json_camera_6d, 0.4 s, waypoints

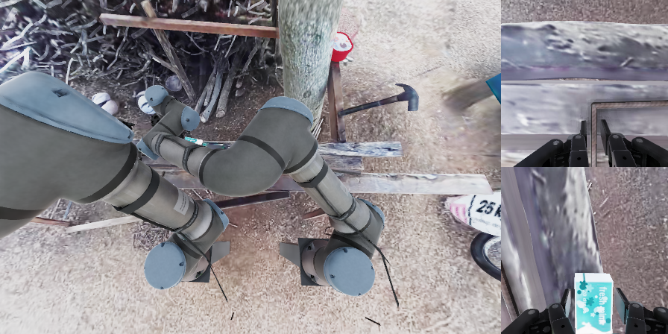R -321 -131 886, 2 38 93, 22 -90 36, 58. L -532 -39 817, 1 38 92, 100 0 -2, 21. Camera 754, -2 -38 -93
{"right": {"position": [-0.321, -0.131, 0.886], "rotation": [-0.975, -0.197, 0.097, 0.220, -0.905, 0.365], "gripper": 0.058}, "left": {"position": [-0.532, -0.039, 0.817], "rotation": [0.006, -0.925, 0.380, 1.000, 0.000, -0.015], "gripper": 0.021}}

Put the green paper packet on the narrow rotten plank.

{"right": {"position": [-0.319, -0.129, 0.892], "rotation": [-0.975, -0.198, 0.100, 0.221, -0.904, 0.366], "gripper": 0.058}, "left": {"position": [-0.532, -0.038, 0.818], "rotation": [0.004, -0.925, 0.381, 1.000, -0.002, -0.015], "gripper": 0.021}}
